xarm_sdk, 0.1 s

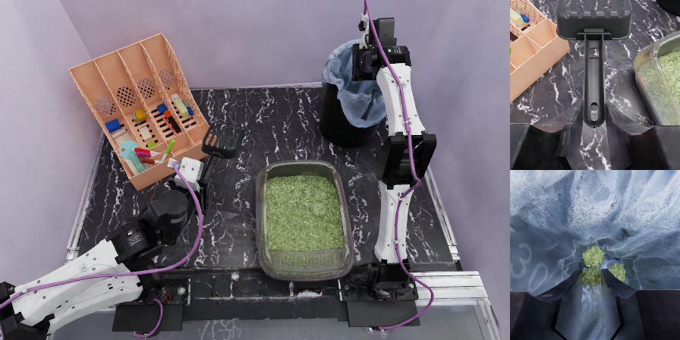R 584 -303 227, 73 1 -69, 1 -100 0, 22. L 218 150 220, 91 -30 -27, -32 -95 -2, 21. Camera -182 6 952, 51 1 -86, -1 -100 -2
right.set_servo_cartesian([584.0, -303.2, 227.1, 179.7, -46.5, 0.9])
right.set_gripper_position(209)
left.set_servo_cartesian([218.4, 150.1, 220.5, -176.4, -74.1, -21.9])
left.set_gripper_position(208)

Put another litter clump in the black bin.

right.set_servo_cartesian([583.6, -316.2, 246.0, 179.7, -48.6, -0.6])
right.set_gripper_position(413)
left.set_servo_cartesian([218.4, 150.2, 220.5, -176.2, -74.1, -22.1])
left.set_gripper_position(0)
